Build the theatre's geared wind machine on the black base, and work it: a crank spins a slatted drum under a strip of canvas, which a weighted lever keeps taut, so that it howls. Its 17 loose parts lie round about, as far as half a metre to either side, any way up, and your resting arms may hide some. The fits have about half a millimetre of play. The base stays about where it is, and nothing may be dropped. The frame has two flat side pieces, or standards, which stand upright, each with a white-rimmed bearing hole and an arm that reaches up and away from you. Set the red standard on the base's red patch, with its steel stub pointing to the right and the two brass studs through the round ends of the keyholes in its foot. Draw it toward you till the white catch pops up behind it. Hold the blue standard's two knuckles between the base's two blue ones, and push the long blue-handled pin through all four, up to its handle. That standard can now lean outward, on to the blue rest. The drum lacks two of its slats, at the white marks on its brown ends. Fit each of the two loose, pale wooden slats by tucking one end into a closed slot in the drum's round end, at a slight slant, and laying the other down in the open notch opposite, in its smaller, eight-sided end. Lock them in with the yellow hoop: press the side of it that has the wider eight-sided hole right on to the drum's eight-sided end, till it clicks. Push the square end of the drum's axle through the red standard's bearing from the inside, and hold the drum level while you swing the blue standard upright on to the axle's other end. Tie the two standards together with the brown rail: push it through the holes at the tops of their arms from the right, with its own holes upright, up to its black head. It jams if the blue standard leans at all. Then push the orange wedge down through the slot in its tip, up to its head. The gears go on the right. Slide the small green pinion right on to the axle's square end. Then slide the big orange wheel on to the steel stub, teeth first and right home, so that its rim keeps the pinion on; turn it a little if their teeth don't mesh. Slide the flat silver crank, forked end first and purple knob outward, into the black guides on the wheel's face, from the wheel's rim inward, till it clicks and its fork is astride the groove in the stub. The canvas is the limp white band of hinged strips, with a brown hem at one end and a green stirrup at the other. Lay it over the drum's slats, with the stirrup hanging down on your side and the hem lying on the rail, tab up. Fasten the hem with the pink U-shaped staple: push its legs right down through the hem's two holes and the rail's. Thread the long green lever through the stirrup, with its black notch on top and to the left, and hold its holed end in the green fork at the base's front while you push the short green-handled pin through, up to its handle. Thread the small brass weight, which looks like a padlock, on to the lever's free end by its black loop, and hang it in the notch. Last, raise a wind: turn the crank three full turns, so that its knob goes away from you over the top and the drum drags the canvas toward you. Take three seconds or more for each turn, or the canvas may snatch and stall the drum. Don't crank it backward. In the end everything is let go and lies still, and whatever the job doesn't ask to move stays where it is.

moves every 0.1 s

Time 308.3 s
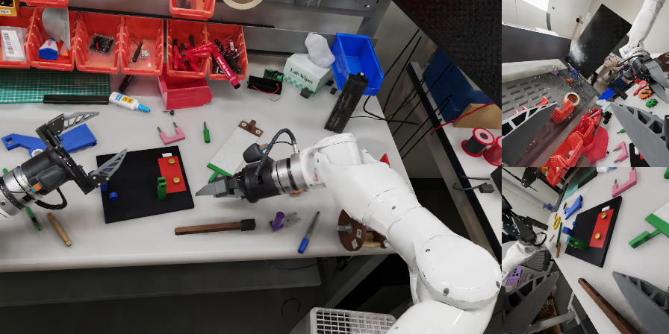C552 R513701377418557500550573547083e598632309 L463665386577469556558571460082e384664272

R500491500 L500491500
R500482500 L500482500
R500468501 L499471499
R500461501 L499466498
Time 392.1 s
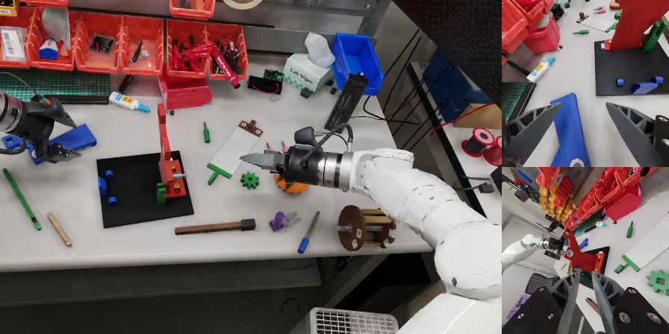C552 R528680389410534527543578545018e596613304 L436703406555576534535515408068e406615308

L479511506497483490500
L481512505497486490500
L486509504498491494500
L489506504499493496500
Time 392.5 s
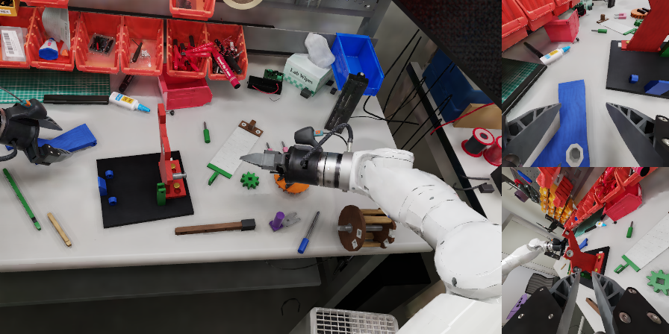C552 R528680389410534527543578545018e596613304 L430707408557571540551507415068e402620307

L490504505499493495500
L488506503498493496500
L491504502499495497500
L493503502500496497500
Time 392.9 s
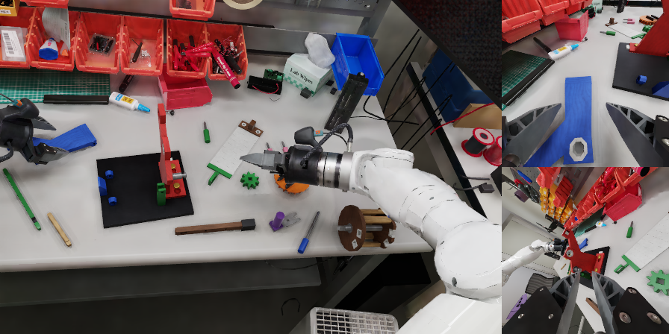C552 R528680389410534527543578545018e596613304 L426709409557569544558503419068e401623306

L492504502499496498500
L493503503499497498500
L494502503500497498500
L494503502500497498500
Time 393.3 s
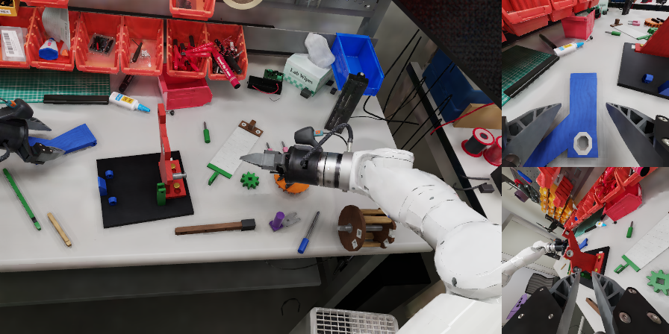C552 R528680389410534527543578545018e596613304 L423710410557568546562501421068e400625306

L497501501
Le503499502
hold
hold
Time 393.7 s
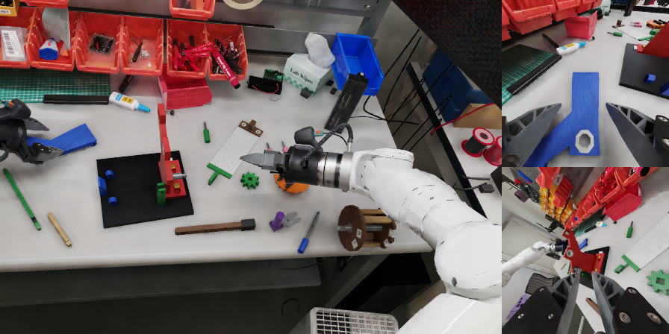C552 R528680389410534527543578545018e596613304 L423711410557567547563500422068e401625307

hold
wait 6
L503503502
L506505504499501500500
L509508506
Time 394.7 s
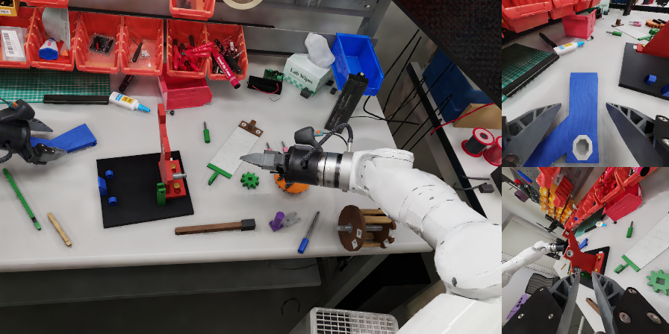C552 R528680389410534527543578545018e596613304 L425712411558568545562500421068e402626308

L508507507499500499500
L506506505
L504505505
L504505505
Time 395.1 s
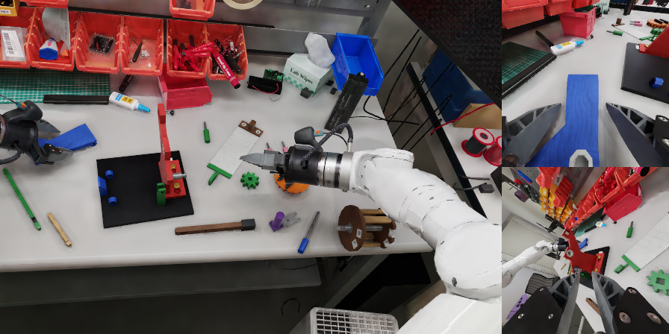C552 R528680389410534527543578545018e596613304 L428714412559568545562498421068e404628311

L503505504
L502504503
L502503504e507500505
L503504505e508501506
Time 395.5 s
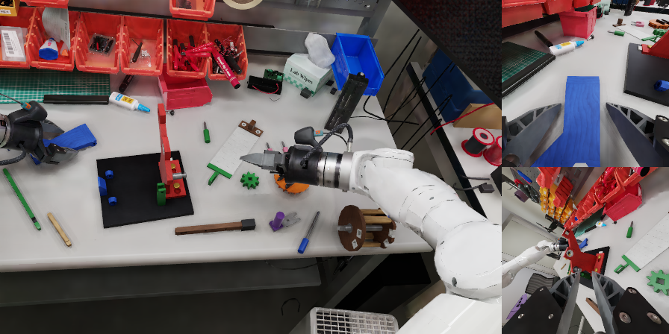C552 R528680389410534527543578545018e596613304 L429716414559567545562498422068e406629312

L500505502
L499502500
hold
hold
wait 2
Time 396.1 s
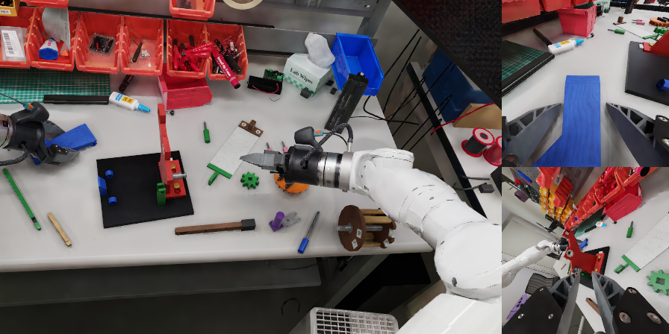C552 R528680389410534527543578545018e596613304 L430717414559568545562498421068e407630313

L499501500500500500460
L499501500500500500460
L499500500500500500460
L500500500500500500460
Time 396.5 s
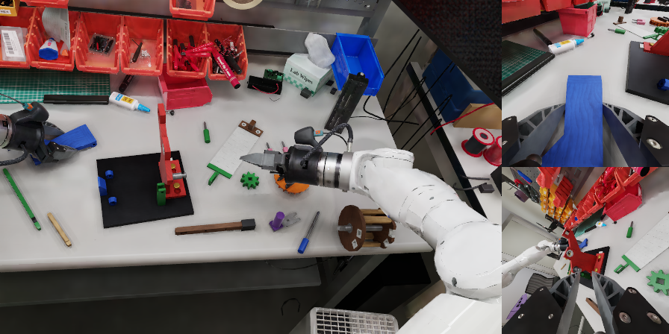C552 R528680389410534527543578545018e596613304 L429717414559568545562498421052e407630313

L500500500500500500460
L500500500500500500460
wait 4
R503500497502497498500 L500495500
R506500495503495497500 L500491500
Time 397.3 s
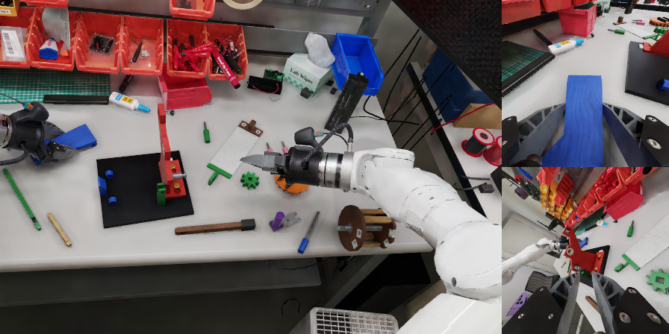C552 R529680388410535525543577547018e596613304 L429716414559568545562498421052e407629313

R508499495504493494500 L502483498500500502490
R509500493506491493500 L504480495499501503490
R510499493508488491500 L507475492497502505490
R512501493508487490500 L508475489495503508490
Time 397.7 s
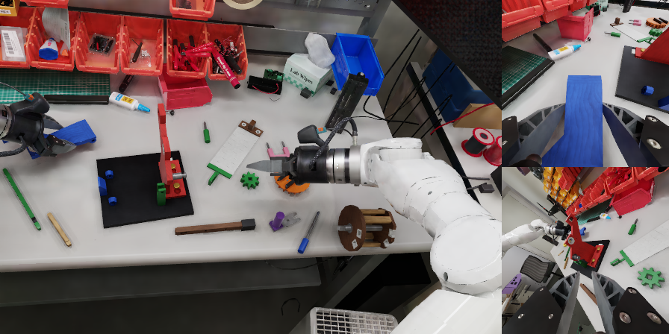C552 R533681385411543515543567560018e594611305 L431708411555573541561499421052e407620310

R510501494508487489500 L513474488495504511490
R509503494508487489500 L514477486494505513490
R509503494508486489500 L514481484492505515490
R509502494508486490500e494499504 L514483484492505516490
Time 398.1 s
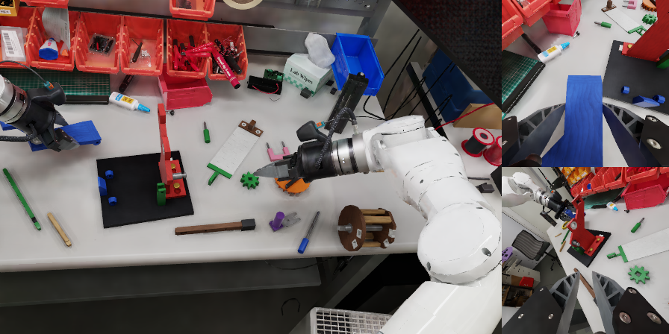C552 R537682382417556504539553575018e590609308 L435699406541586531556503417052e414607309

R509504494508486490505e496499503 L514485484492506516490
R508502495509487490505 L513487484492506516490
R508503494509487490505 L513488485492506516490
R508501493508486490500 L513489485492506516490
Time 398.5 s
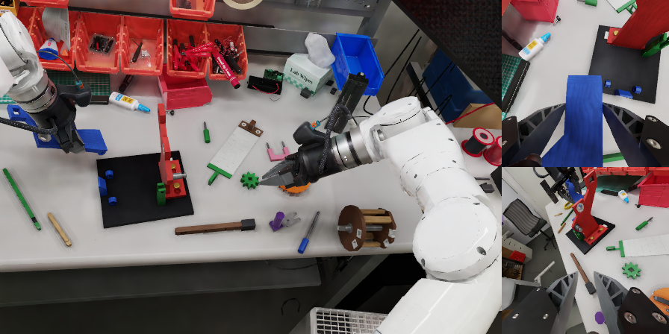C552 R541684379426567496529538588024e588608308 L441694399523596516548504412052e427599311

R509503493508486489500 L512490486492505516490
R508503495509486489500 L512490486493505516490
R508503494508486490500 L512492487493506516490
R508504494508486490500 L511493486492505516490
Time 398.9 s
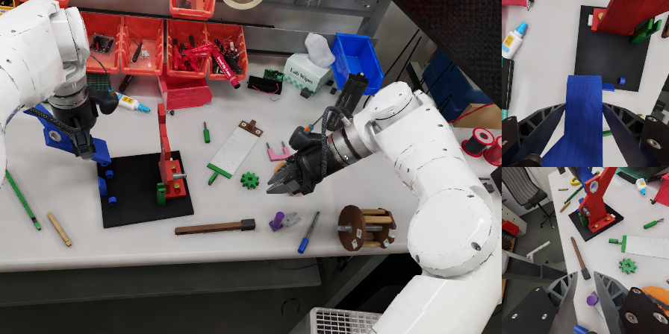C552 R545685377438578491515524596025e584604308 L445691392501600504540503409052e441596313

R508504493508486489500 L512495486492505516490
R508504493508486489500 L512497486492505516490
R508503493508486490505e497488492 L512501487493505515490
R508504494508486490505e498487491 L512505487494505514490
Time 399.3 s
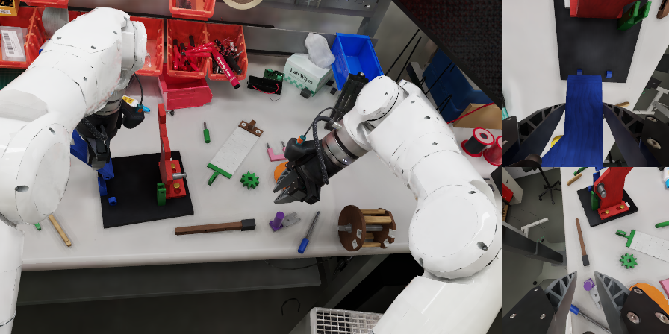C552 R549688374454588489498511599028e582599306 L450691386479598494533501406052e455598315

R506503494509486490500 L510509488495504511490
R507504493509486490500 L508510490496503509490
R508504493508486490500 L504510494498501506490
R508505493508486489500 L504511497499501503490
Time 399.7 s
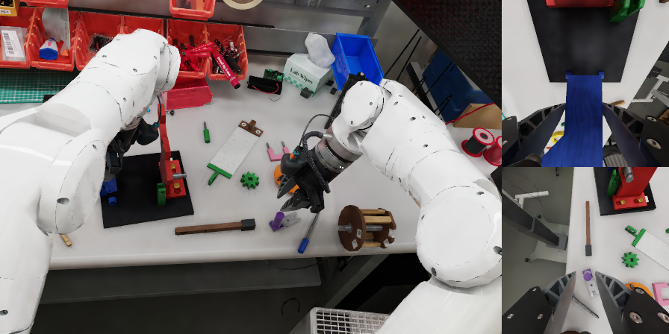C552 R553690371469595493479501598029e580593302 L453695383469595490530500405052e463601316

R508505493508486489500 L501506499
R508505492508486490500 L501503498
R508505493508486490500 L500500500
R507505492508486490500
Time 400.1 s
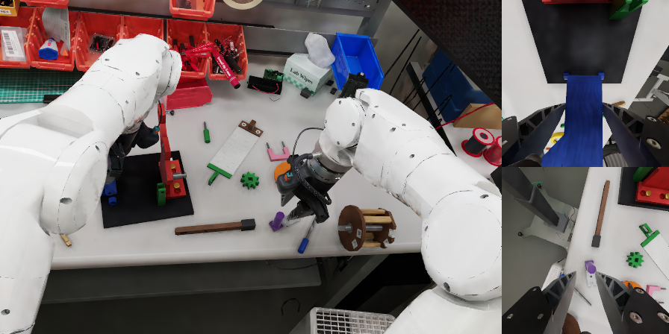C552 R556693369484599499459494591029e578587297 L453696382468594490530499404052e463602316

R507506492508486490500
R508506492508486490500
R508507492508486489500
R507507492508486489500
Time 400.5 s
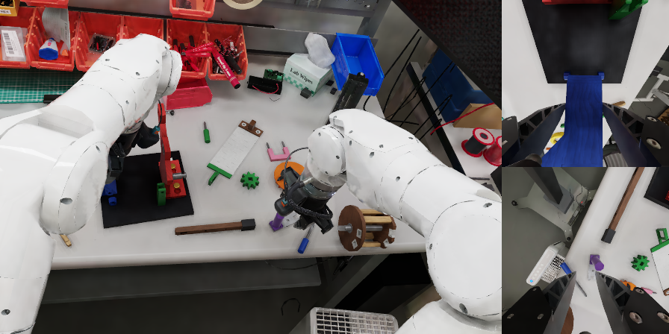C552 R560696367499600510441491580029e576582292 L453696382468594490530499404052e463602316

R507507492508486490500
R508507492508487490500
R508508491508487490500
R508509491508486489500
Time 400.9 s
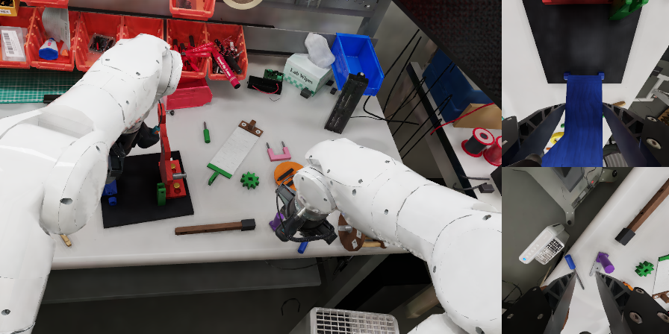C552 R563699364510597523425492566029e574579287 L453696382468594490530500404052e463602316

R509511490507486489500
R508512490507487490500
R505508492504492494500
R504507492502494496500
